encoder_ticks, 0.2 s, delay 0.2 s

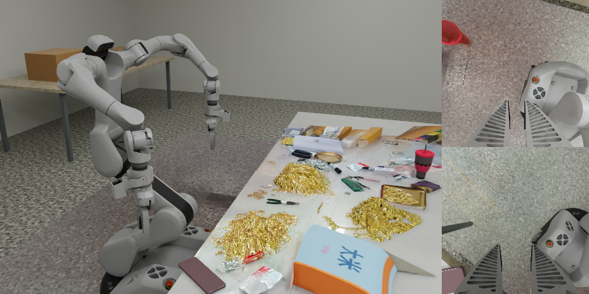R joints 29 -65 -145 -76 -131 40 -49, 211 -539 73, 0 0 -100, -68 73 0, 60. L joints -44 73 160 -104 -147 41 42, 127 390 58, 0 0 -100, 23 -97 0, 29. Base. Camera 886 -1652 849, -31 89 -34, 94 33 0
2372,1306,393,1181,553,2504,1489,60,1550,2876,3863,860,375,2515,2525,29,0,0,2048

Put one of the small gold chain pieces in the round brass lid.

2372,1306,393,1181,553,2504,1489,61,1550,2876,3863,860,375,2515,2524,29,20,-1,2048
